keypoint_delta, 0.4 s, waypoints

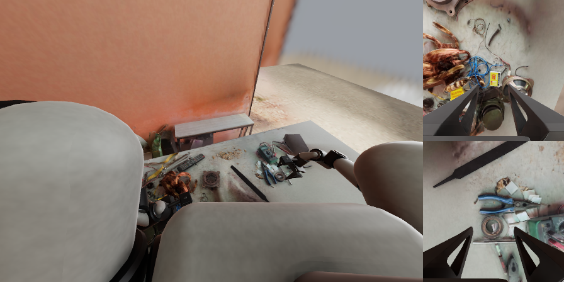R 406 629 372, -43 90 -7, -17 0 99, 79. L -147 596 147, 24 96 11, 43 -1 -90, 55. Base. Camera 691, 0 72 70, 100 -1 0

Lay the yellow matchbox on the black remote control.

R500500500501500496499500504 L510537495499500493496501502 B500500500
